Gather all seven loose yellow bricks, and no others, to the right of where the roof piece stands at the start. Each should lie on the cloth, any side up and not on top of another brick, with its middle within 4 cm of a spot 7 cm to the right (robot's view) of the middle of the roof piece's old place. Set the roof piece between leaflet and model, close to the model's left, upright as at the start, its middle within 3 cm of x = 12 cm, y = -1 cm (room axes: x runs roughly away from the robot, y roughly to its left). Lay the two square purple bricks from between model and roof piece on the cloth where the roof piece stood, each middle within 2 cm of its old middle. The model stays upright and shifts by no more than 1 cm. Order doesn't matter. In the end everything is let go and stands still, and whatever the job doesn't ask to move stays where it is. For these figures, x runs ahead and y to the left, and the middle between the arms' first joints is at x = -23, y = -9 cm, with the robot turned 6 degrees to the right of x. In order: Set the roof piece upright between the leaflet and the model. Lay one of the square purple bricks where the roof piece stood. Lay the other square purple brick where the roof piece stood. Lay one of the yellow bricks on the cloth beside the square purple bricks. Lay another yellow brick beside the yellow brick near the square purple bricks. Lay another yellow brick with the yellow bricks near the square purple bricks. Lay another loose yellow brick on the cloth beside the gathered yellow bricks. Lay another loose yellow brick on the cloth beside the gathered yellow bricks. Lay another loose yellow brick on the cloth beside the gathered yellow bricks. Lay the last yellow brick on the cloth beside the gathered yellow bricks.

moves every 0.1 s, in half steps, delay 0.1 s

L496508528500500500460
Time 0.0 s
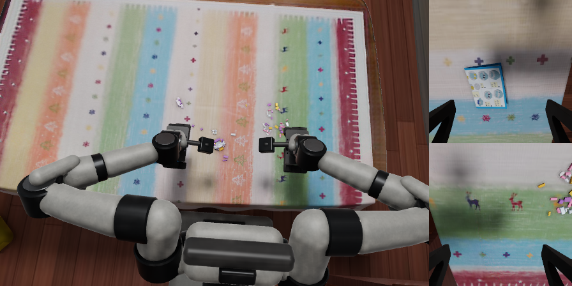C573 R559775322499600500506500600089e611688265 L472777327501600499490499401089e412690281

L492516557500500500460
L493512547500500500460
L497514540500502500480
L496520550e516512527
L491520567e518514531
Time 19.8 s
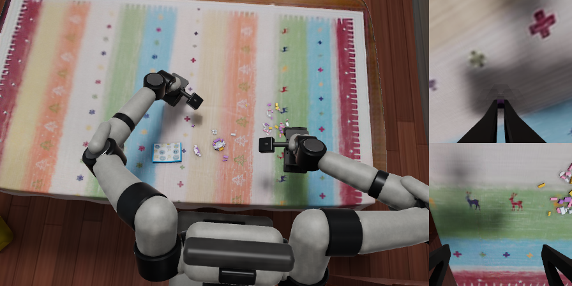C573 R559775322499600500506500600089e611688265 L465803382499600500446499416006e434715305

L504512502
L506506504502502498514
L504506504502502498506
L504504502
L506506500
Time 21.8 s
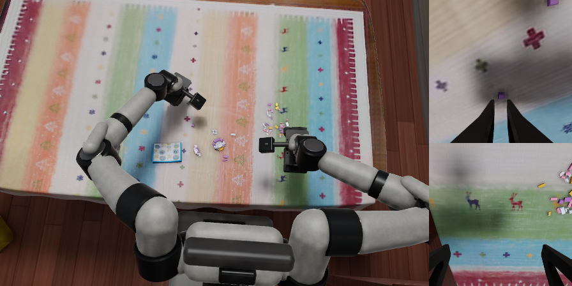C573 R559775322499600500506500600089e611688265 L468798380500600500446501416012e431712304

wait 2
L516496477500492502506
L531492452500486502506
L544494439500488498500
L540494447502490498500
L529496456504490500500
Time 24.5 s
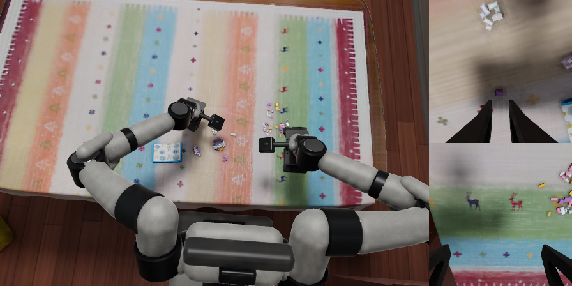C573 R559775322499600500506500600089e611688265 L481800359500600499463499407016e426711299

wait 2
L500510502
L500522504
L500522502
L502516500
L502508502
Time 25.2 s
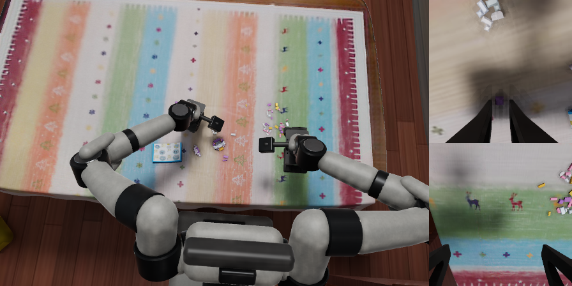C573 R559775322499600500506500600089e611688265 L481804359499600499463499407016e427713300

L502508502
L500506502
L500504502
L500502502502500500495
L500502502502500500495
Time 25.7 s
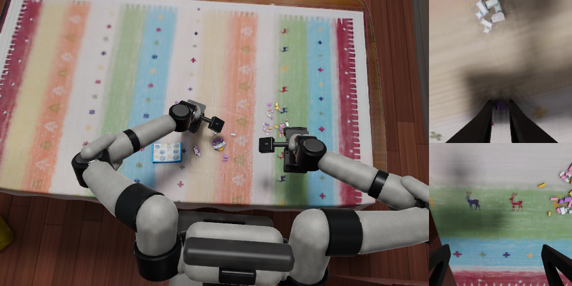C573 R559775322499600500506500600089e611688265 L481805359499600500463499407016e428714300

L500502500500500500495
L500502500500500500495
L500502500500500500495
L500502500500500500495
L500502500500500500495
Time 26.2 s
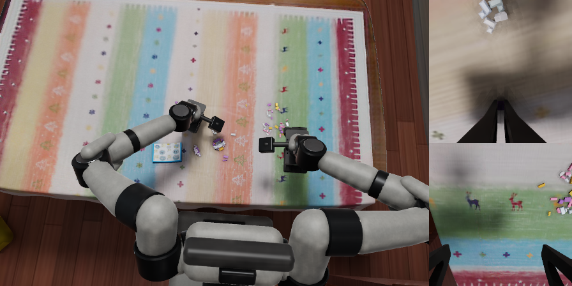C573 R559775322499600500506500600089e611688265 L481805359499600500463500407006e428714300

L500502498500500500495
L500502498500500500495
L498490502500498500507
L496480504
L496464504
L496450504
L498460504
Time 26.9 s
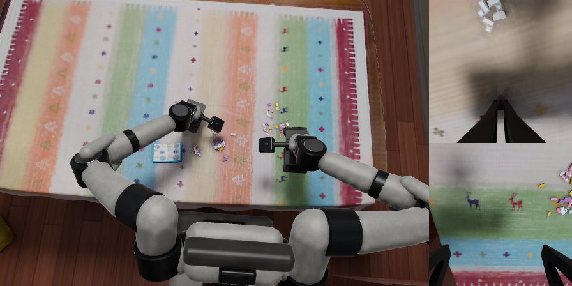C573 R559775322499600500506500600089e611688265 L481803359499600501462500407006e427713299

L496480504
L496492500
L496492498
L498492498
L496494498
L498496500
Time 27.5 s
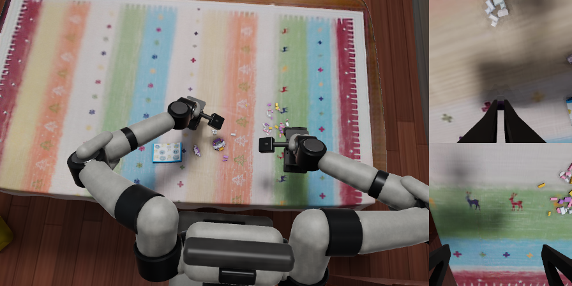C573 R559775322499600500506500600089e611688265 L481800360499600501463500407006e426711299

L498496500
L500496502
L500496502
hold
hold
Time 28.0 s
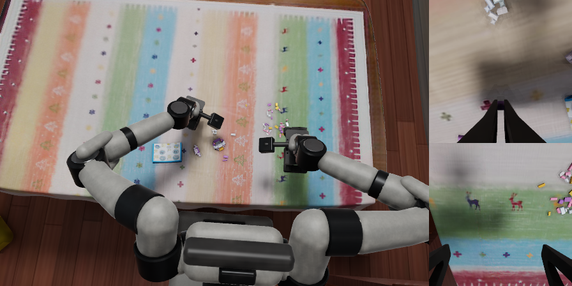C573 R559775322499600500506500600089e611688265 L481800360499600500463500407006e427710300

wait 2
L486494527
L474490552
L472490552
L475500546
L476508552
L480508552
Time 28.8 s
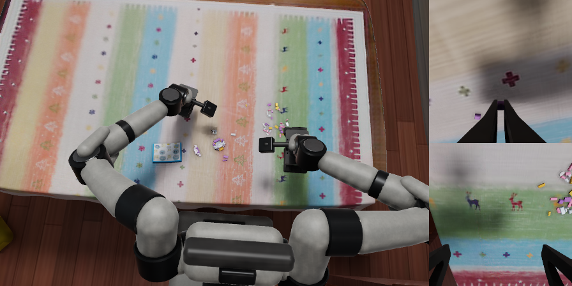C573 R559775322499600500506500600089e611688265 L475797371500600500464500407006e428710301

L481524540
L486542533
L495548516
L502542500
L504528496
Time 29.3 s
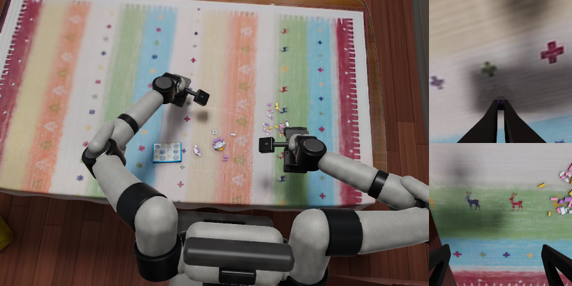C573 R559775322499600500506500600089e611688265 L469803380499600500465499406006e434714305

L506516502
L502508504502502500514
L498508500502502500506
L502508500
L502508500
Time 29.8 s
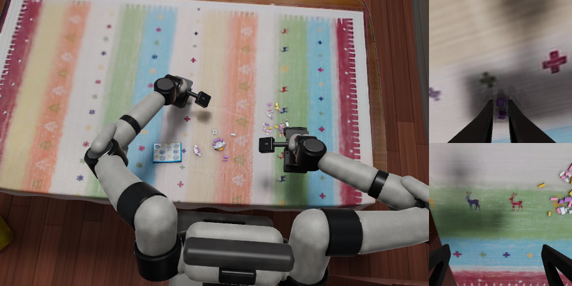C573 R559775322499600500506500600089e611688265 L470804380499600500464499407014e435716305

L500508500
L500504500
hold
L498490504
L498480506
L488464495
L475450484
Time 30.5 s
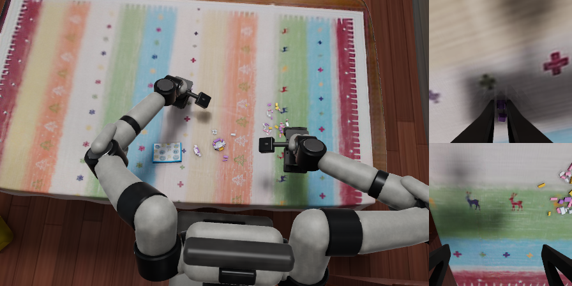C573 R559775322499600500506500600089e611688265 L470804380500600501463500407012e433715304

L453434467498504500540
L438432452498506502540
L428426443498508502540
L430422441498508502540
L428418443498508502533
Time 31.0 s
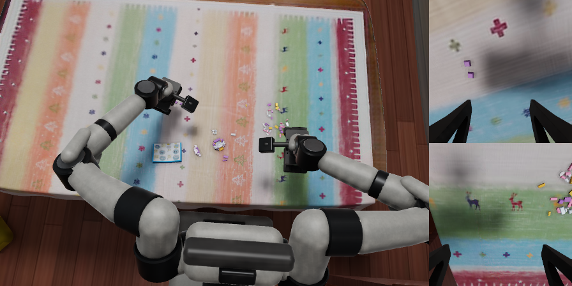C573 R559775322499600500506500600089e611688265 L460788370500600501457501410065e421702295

L430418443498508502516
L430420441500508502500
L431420439500508500500
L436428445498506500500
L442432452500506500500
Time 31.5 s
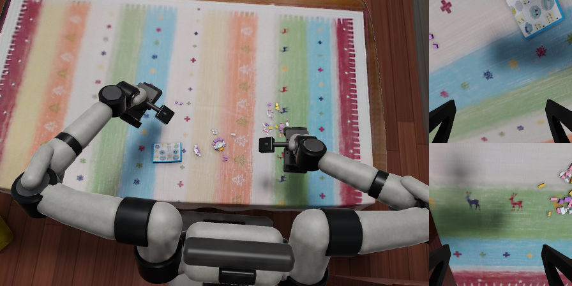C573 R559775322499600500506500600089e611688265 L444769356500600500449500414088e411684279

L468460470
L491486487
L504500494
L506502494
L506500494
L504500494
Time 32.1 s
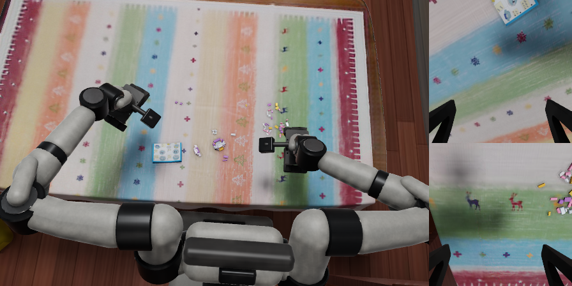C573 R559775322499600500506500600089e611688265 L437762352499600501447500415088e410678272

L502500496
hold
hold
R493518517500488500460
R488538533500474500460
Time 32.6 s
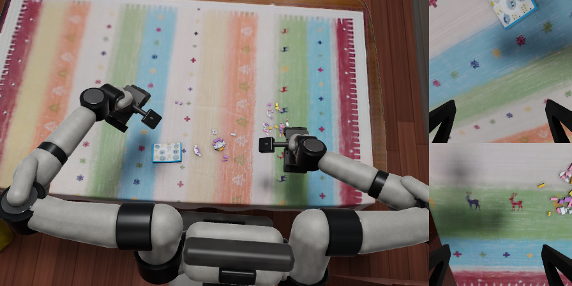C573 R559775323499600500505500600082e611689266 L438763351500600500447500415088e410678272

R483552539498470500460
R479558538496474500468
R480546532498480500484
R478546532498480500500e481526538
R481546536498478500500e481526538
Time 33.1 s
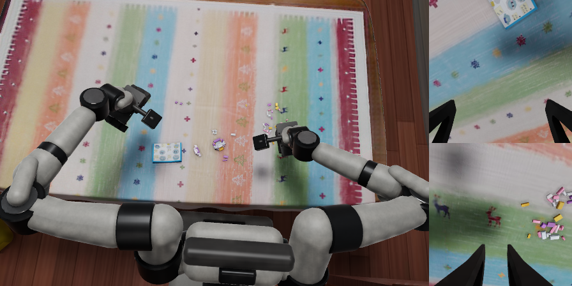C573 R556786333500600500485500599021e608696273 L438762351500600500447500415088e410678271

R483542537500480500500
R484532527500480502500
R487528521500484502500
R491522519500488500500
R491518517500488500500
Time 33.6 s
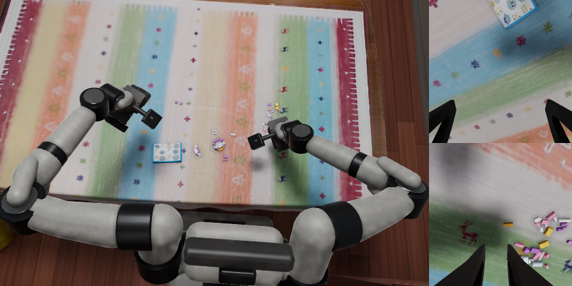C573 R553795340500600500469500595021e604702280 L438762351500600500447500415088e410677271

R491514515500490500500
R497510510498494500500
R498510504
R500510502
R500514500
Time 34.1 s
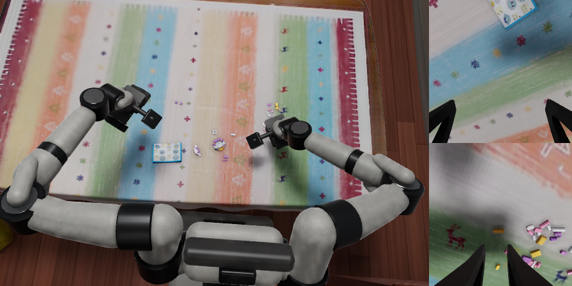C573 R552798342500600499464501593021e603704282 L438762351500600500447500415088e410677271

R498514502
R498512502
R498508500
R498504502
hold
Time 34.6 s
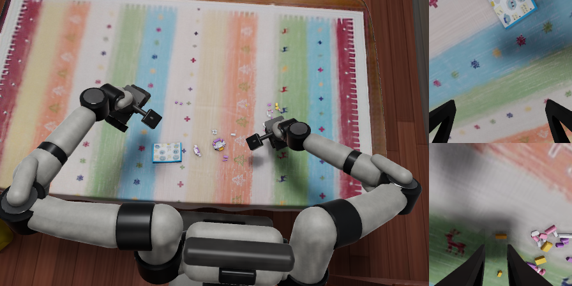C573 R552801342500600498464502593021e602706282 L438762351500600500447500415088e410677271

hold
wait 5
R500504502
R498508502
R498510502
R496510502
